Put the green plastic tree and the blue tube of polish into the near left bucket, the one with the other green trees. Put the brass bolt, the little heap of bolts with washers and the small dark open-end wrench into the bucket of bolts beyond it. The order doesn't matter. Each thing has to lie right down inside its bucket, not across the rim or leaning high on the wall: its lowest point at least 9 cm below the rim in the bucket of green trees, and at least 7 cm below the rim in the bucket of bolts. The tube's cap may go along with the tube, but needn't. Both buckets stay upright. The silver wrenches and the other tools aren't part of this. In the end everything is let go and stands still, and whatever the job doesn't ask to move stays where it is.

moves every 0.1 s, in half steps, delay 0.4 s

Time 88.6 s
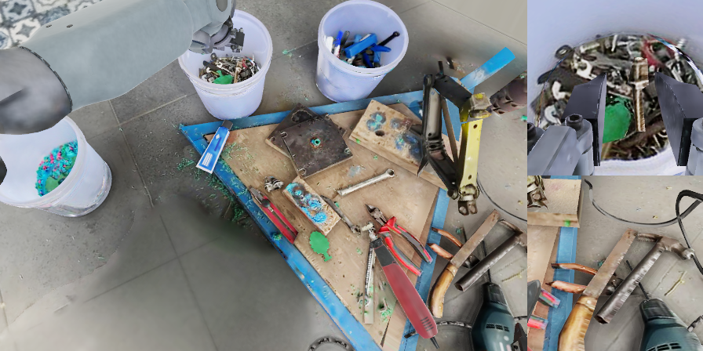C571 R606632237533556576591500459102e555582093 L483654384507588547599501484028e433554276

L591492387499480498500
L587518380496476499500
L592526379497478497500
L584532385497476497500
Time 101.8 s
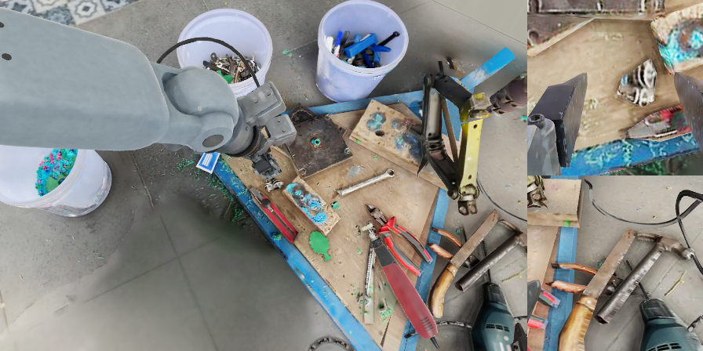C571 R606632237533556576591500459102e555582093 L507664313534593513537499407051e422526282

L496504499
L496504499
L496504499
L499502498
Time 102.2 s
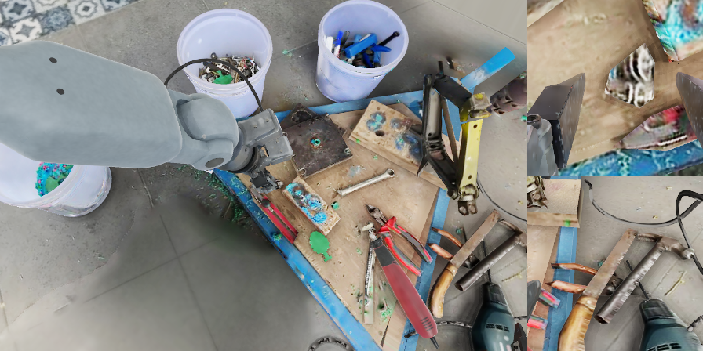C571 R606632237533556576591500459102e555582093 L506674311534593511533499406052e428532283

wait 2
L497522497
L495544494
L493550494
L490544497
L493530502
L493520502
L497508503500502500460
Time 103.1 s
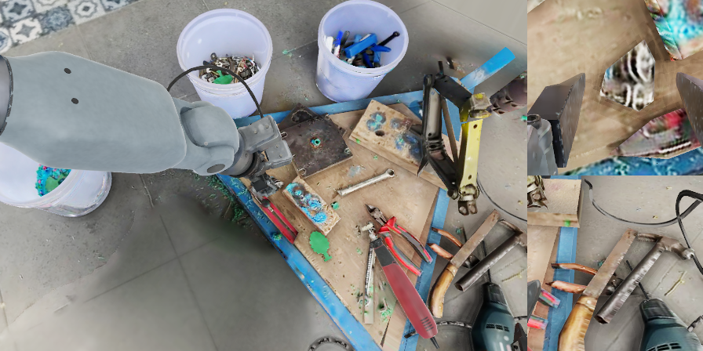C571 R606632237533556576591500459102e555582093 L506679310534593511533499406052e430535283

L499502502500502500460
L499500502500500500460
L499500502502500501466
L499500502502500501466
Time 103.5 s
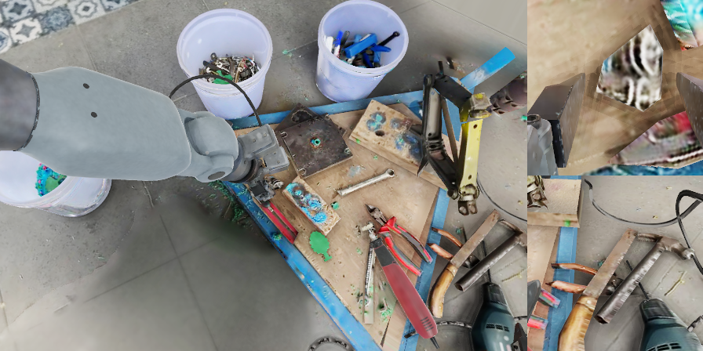C571 R606632237533556576591500459102e555582093 L505685310534593511533499406047e432538283

L499500502500500500466
L500484500
L500468500
L500444508
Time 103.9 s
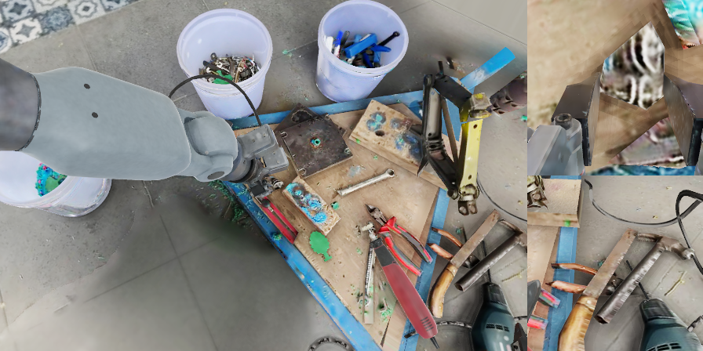C571 R606632237533556576591500459102e555582093 L505685310534593511533499406034e433539283

L500428515
L501430519e457468492
L503438518e461476491
L506464508
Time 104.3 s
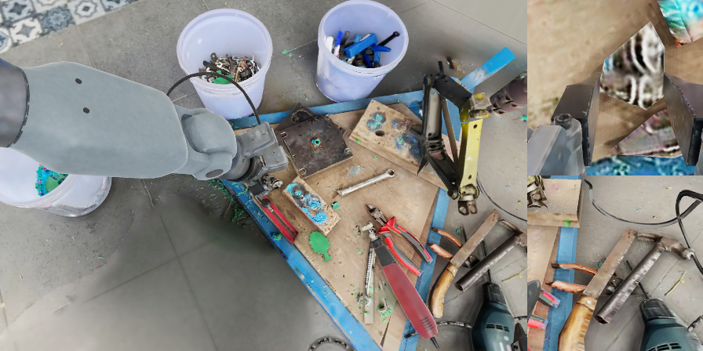C571 R606632237533556576591500459102e555582093 L504681309533594510533499406034e430536283

L507484504
L504494501
L501496502
L501496502
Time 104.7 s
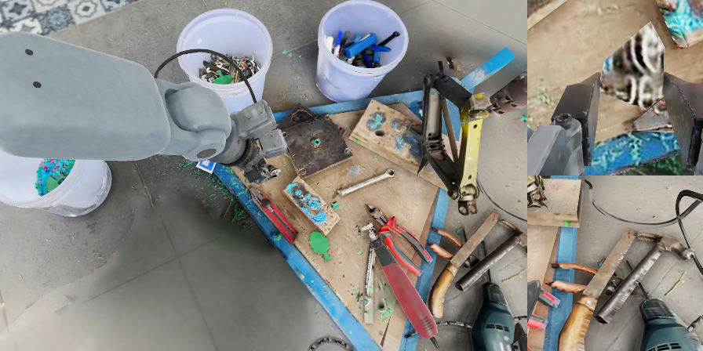C571 R606632237533556576591500459102e555582093 L503670312533594511533499406034e424531282

L501496502
L503496503
L501496502
hold
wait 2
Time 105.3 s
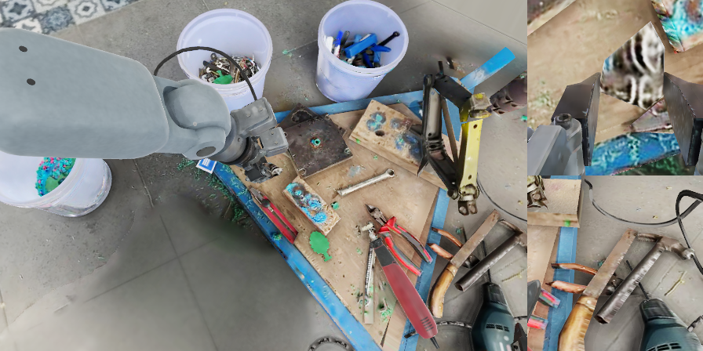C571 R606632237533556576591500459102e555582093 L503669312534594511533499406034e423530282

hold
L496482515502492501490
L489464530502484499490
L483436558504470495490
L475418572504460495490
L473406586506456495490
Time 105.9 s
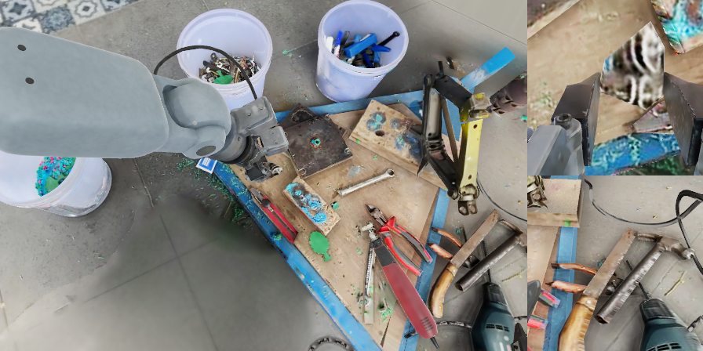C571 R606632237533556576591500459102e555582093 L503668313533594511534499406034e422529281

L474404588506456495490
L469414597508454494490
L465424604508452494490
L459442613506450495490
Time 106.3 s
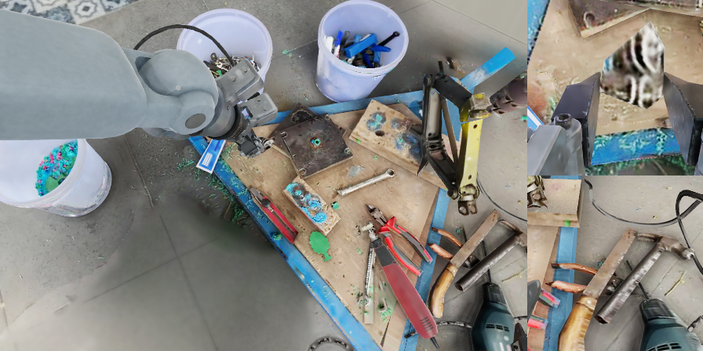C571 R606632237533556576591500459102e555582093 L499656325531593521555501416034e415525279

L453452624507450496490
L450470629507452496490
L452482630507452496490
L452514621507456498490
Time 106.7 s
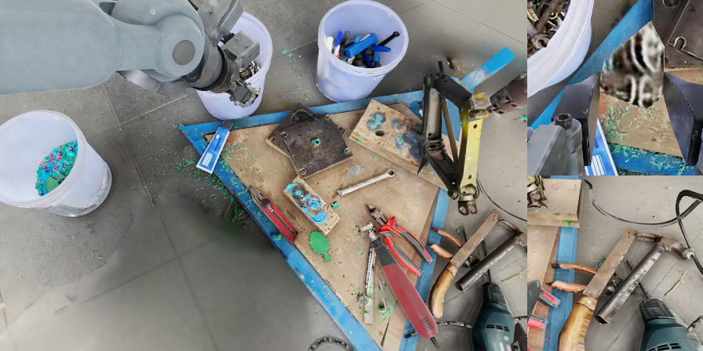C571 R606632237533556576591500459102e555582093 L492640345525591534579501439034e411521277

L457542606505460497490
L467576570502476501490
L476592545501492502490
L483606524
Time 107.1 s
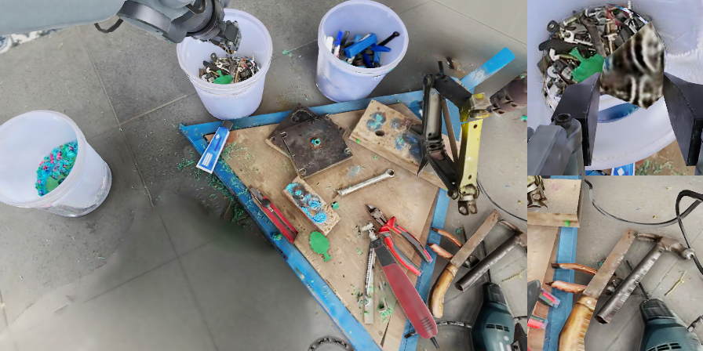C571 R606632237533556576591500459102e555582093 L484634370515588545595500469034e417523280

L482608520
L482590513
L482572511
L481552509
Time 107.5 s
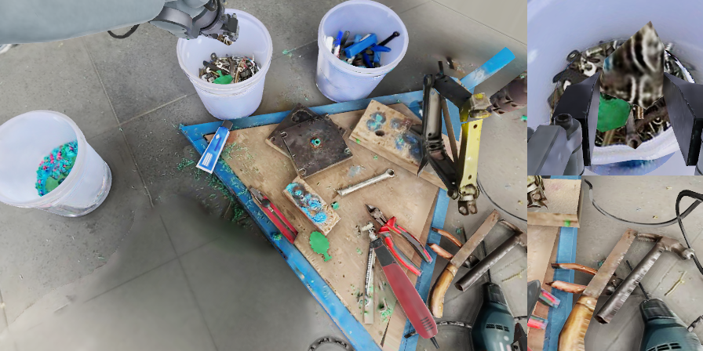C571 R606632237533556576591500459102e555582093 L482648383511587547598498481034e430532284

L484542506
L489526503501498502514
L491516502500498500514
L493508502500498500513
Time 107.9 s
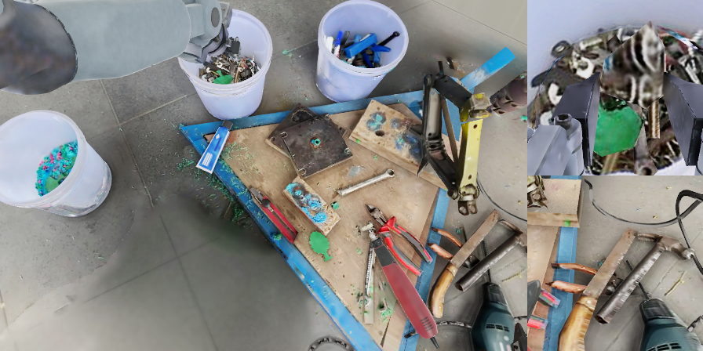C571 R606632237533556576591500459102e555582093 L481665385510588547598499481034e442543283

L494506500
L499504498
L499504496
L499504498
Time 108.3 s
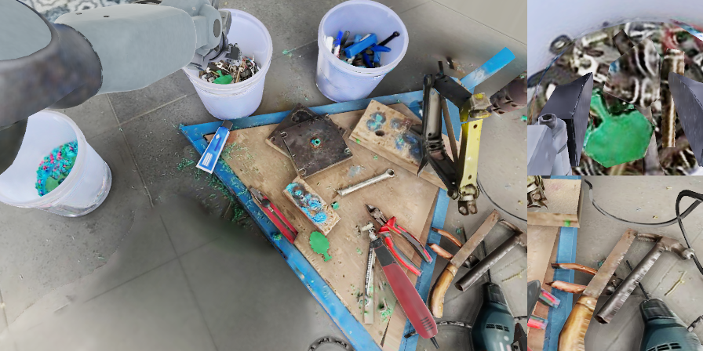C571 R606632237533556576591500459102e555582093 L480669386509588547598499482045e446547282

L499504498
L499504498
hold
hold
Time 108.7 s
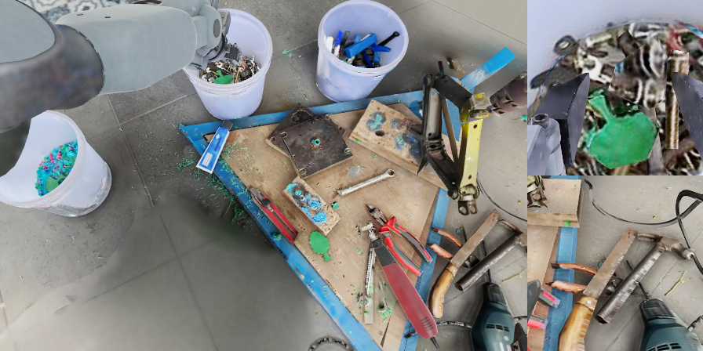C571 R606632237533556576591500459102e555582093 L480669386509588548598500482048e447548282

hold
L499474498
L499450496
L503408497
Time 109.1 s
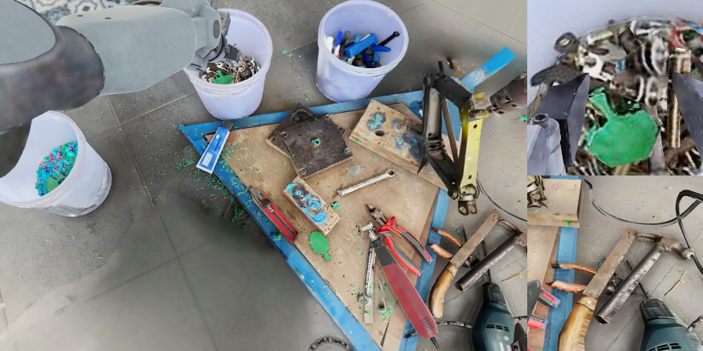C571 R606632237533556576591500459102e555582093 L480669386509588547598500483048e446547282

L514386489
L523376478
L531378465
L550408427499500496500
L565436398499496498500
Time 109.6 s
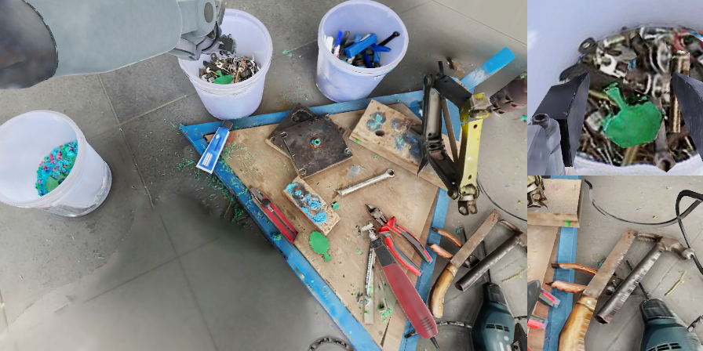C571 R606632237533556576591500459102e555582093 L477658385507588547599501484048e436539283

L581474372497496497500e462502481
L586488371499494498500e477516485
L577504366497492497500
L577508364497494497500
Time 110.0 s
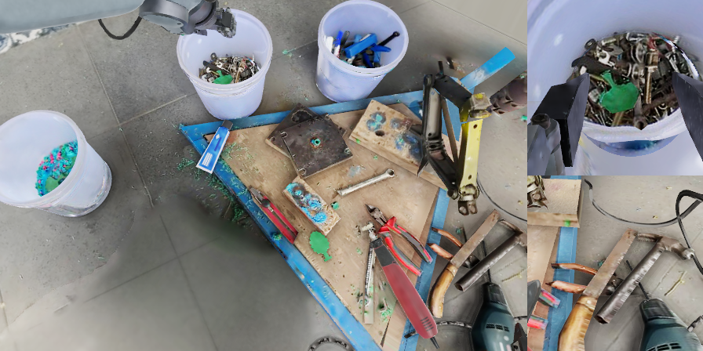C571 R606632237533556576591500459102e555582093 L480638376506588548599501487048e422527282

L572516367496494499505
L575524366496494499505
L569534370496494499505e535552502
L565542371496494499500e544564500
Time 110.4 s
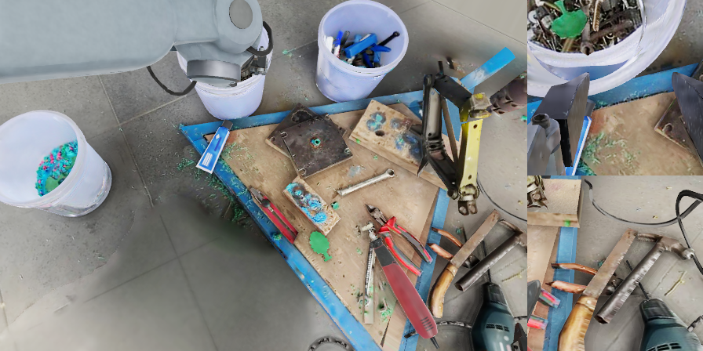C571 R606632237533556576591500459102e555582093 L494636351503588547600500494048e418529279

L564554375496492499500
L563560379498492499500
L558566381498492501500
L553570382496492501500
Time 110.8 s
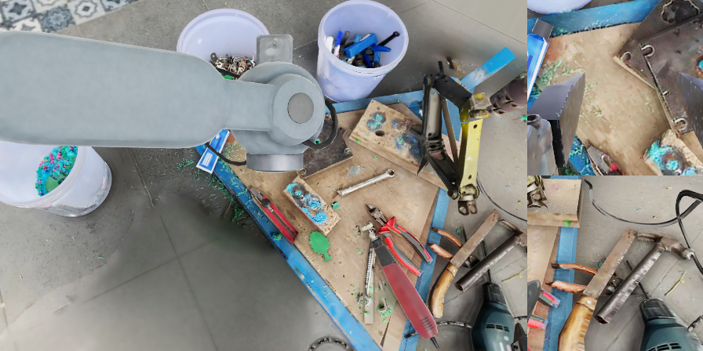C571 R606632237533556576591500459102e555582093 L507641327500589546600500500053e424536280

L553570388498490501505
L550570392498490501505
L543576404498492501500
L531580422499492502500
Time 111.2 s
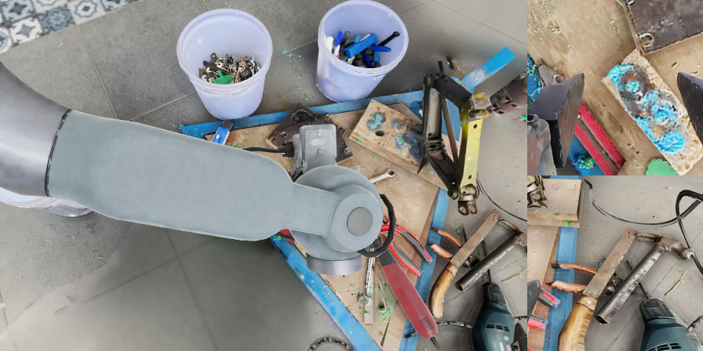C571 R606632237533556576591500459102e555582093 L520652303498589545600499507053e437549280

L512568458
L500552485e509538469
L494526507e495522482
L498510499
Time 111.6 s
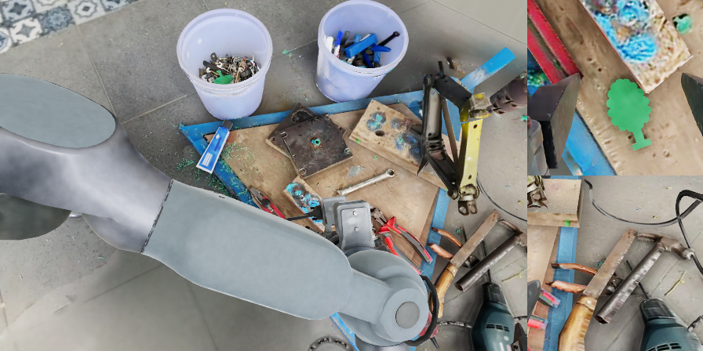C571 R606632237533556576591500459102e555582093 L531666283495590543599498514058e452561275

hold
hold
hold
hold
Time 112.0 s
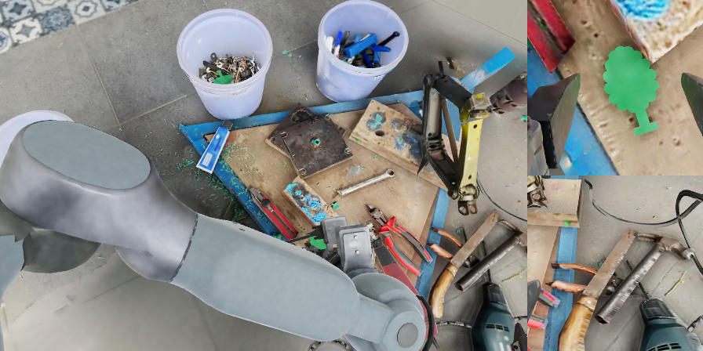C571 R606632237533556576591500459102e555582093 L531675279494590543599500515058e456568270

L499522502
L499542502
L494550500
L494544500
L494530498
L496520499e495518482
